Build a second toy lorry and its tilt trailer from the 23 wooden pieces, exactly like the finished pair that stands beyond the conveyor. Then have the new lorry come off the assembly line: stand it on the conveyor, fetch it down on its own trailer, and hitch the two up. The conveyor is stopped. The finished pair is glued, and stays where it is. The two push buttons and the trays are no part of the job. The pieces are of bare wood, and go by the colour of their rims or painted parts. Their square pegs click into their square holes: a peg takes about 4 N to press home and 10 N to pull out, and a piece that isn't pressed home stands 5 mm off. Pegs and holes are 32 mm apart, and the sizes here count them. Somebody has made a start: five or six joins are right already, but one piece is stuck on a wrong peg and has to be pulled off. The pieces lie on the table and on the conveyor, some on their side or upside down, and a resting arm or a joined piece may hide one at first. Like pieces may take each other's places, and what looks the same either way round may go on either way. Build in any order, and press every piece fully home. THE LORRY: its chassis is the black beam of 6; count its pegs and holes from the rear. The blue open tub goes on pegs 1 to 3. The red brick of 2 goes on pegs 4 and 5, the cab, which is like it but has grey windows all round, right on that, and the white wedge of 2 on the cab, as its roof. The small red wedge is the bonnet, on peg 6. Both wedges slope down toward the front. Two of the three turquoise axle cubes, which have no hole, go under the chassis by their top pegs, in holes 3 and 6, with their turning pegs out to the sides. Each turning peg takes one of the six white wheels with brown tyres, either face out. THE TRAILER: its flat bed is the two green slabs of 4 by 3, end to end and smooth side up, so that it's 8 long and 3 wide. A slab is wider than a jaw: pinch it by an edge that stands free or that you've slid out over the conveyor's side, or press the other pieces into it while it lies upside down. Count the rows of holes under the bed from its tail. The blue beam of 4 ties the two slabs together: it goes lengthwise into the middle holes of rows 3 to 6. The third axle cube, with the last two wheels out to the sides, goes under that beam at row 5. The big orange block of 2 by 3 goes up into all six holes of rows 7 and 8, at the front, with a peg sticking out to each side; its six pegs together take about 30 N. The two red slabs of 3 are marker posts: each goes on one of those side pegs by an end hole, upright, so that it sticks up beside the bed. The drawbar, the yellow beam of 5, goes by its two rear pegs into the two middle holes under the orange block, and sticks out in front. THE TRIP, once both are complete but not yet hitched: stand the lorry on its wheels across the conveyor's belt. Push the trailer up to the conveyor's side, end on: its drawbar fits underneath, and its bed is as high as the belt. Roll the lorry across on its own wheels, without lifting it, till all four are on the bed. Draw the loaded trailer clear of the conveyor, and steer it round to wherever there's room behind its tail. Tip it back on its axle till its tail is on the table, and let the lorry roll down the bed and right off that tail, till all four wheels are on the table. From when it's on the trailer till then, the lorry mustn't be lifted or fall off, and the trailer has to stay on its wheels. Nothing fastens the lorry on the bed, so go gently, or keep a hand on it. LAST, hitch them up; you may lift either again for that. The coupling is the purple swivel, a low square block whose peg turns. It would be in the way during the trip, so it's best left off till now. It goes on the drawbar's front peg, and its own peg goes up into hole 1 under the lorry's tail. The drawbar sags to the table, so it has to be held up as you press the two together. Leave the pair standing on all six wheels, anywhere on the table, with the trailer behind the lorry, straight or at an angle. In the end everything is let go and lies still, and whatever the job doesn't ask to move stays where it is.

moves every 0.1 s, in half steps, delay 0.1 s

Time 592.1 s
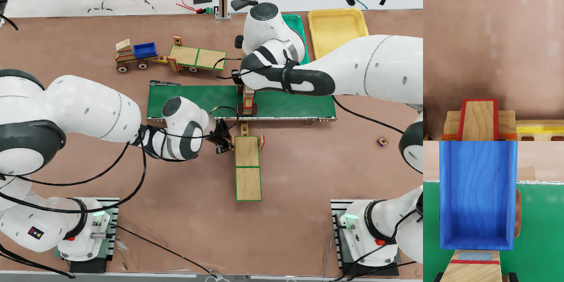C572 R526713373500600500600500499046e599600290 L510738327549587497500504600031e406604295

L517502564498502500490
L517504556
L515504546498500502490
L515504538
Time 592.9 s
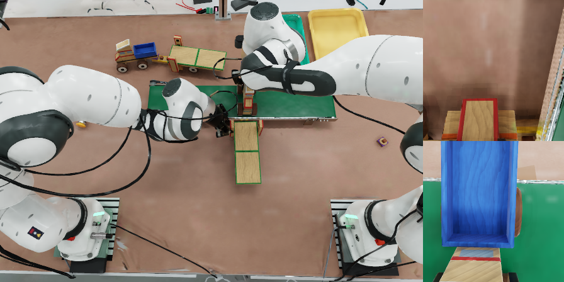C572 R526713373500600500600500499046e599600290 L510738342550587497499504600031e406606299

L516504514
L514504512
L514504512
L514504512
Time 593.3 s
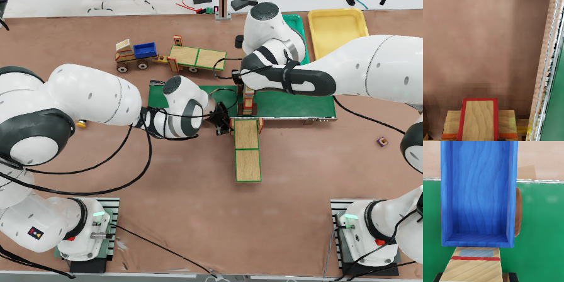C572 R526713373500600500600500499046e599600290 L510738343550587497499504600031e406606299

L514504512
L514504512
L514504510
L514504510
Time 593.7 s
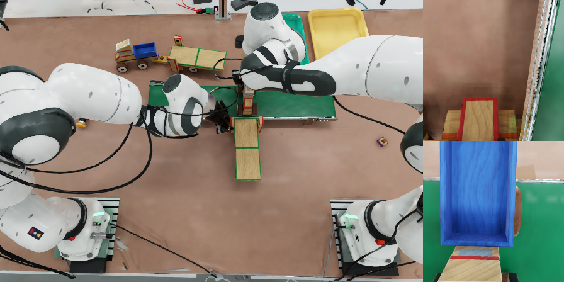C572 R526713373500600500600500499046e599600290 L510738345550586497499504600031e407607300

L514504510
L512504510
L512504510
L512502510
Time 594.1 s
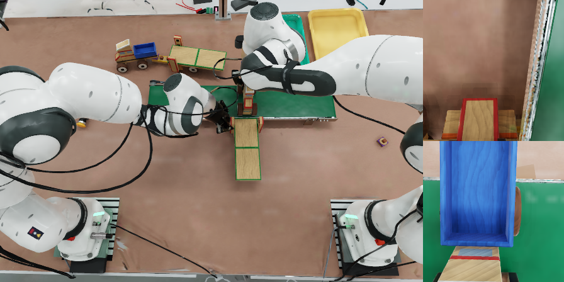C572 R526713373500600500600500499046e599600290 L510738345550587496499504600031e407607300

L512502510
L512502510
L510502508
L508504508
L506504508
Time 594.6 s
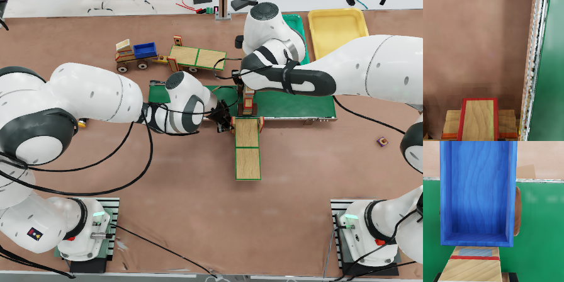C572 R526713373500600500600500499046e599600290 L511738345549587495501505600031e407607299

L504504508
L502504508
L500502508
L500502508
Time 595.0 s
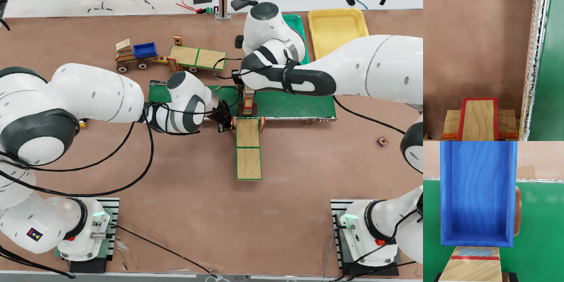C572 R526713373500600500600500499046e599600290 L512738345549587495500506600031e408608299

L500502508
L500502508
L500502508
L500502508
L500502508
L500502508
R500502500500500500460 L500502508
R500502500500500500460 L500502508
R500502500500500500460 L500502508
R500502500500500500468 L500502508
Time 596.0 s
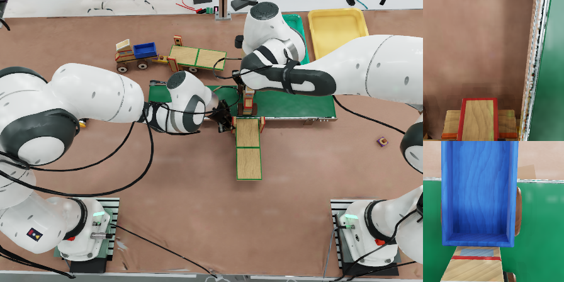C572 R526713373500600500600500499032e599600290 L512738345549587495500506600031e408608299

R500502500500500500468 L500502508
R500502500500500500468 L500502508
L500502508
L500502508
L500502508
L500502506
L500502508
L500502508
R500502498 L500502506
R500504494 L500502506
R500504486 L500502506
R500506476 L500502506
R501506462 L500502506
R501506450502500500490 L500502506
